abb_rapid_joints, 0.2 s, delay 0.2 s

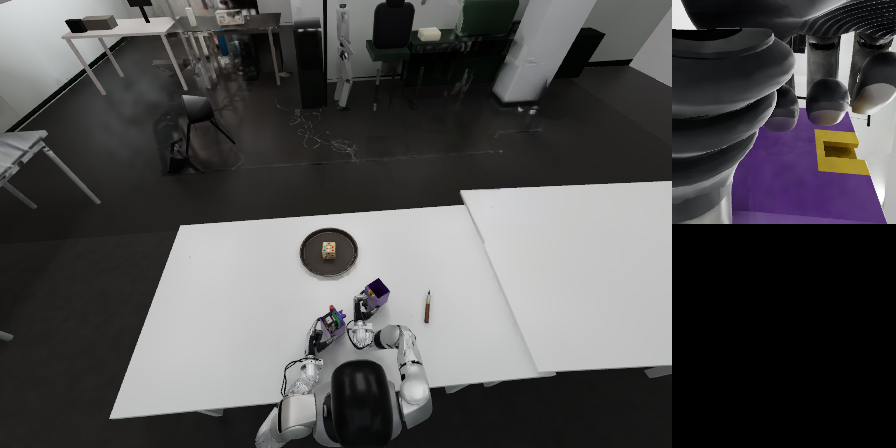R joints -62 -16 132 26 -97 56 80, 369 -107 61, 51 -86 -6, -86 -51 0, 68, tips -13 -63 135, -13 -146 129, 4 -79 86, 19 -84 84, 33 -87 74. L joints 16 31 -37 -22 -5 13 36, 264 69 61, 51 -83 -24, 85 52 3, 69, tips -18 58 138, -20 143 132, -1 79 85, 14 83 83, 28 83 77. Camera -73 42 1062, 64 -2 -77, -6 -100 -2
T_ROB_R: MoveAbsJ [-61.9,-15.7,132.4,26.0,-96.8,56.3,79.6], vmax, fine, tool0;
T_ROB_R: g_MoveTo 68.3;
T_ROB_R: Set_thumb [-12.9,-62.5,134.5];
T_ROB_R: Set_index [-13.4,-146.0,129.2];
T_ROB_R: Set_middle [3.8,-79.4,85.9];
T_ROB_R: Set_ring [18.6,-83.6,83.7];
T_ROB_R: Set_little [33.3,-87.4,73.7];
T_ROB_L: MoveAbsJ [16.3,30.9,-37.3,-22.4,-4.9,13.2,35.5], vmax, fine, tool0;
T_ROB_L: g_MoveTo 69.5;
T_ROB_L: Set_thumb [-18.3,58.0,137.8];
T_ROB_L: Set_index [-20.1,142.5,131.7];
T_ROB_L: Set_middle [-1.0,79.2,85.1];
T_ROB_L: Set_ring [13.9,82.6,83.2];
T_ROB_L: Set_little [28.3,82.8,76.7];

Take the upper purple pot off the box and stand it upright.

T_ROB_R: MoveAbsJ [-60.3,-15.3,131.9,28.3,-96.1,56.4,77.1], vmax, fine, tool0;
T_ROB_R: g_MoveTo 25.3;
T_ROB_R: Set_thumb [-13.1,-62.1,134.5];
T_ROB_R: Set_index [-13.4,-145.8,129.2];
T_ROB_R: Set_middle [3.8,-79.4,86.0];
T_ROB_R: Set_ring [18.6,-83.6,83.9];
T_ROB_L: g_MoveTo 27.2;
T_ROB_L: Set_thumb [-18.4,57.5,137.8];
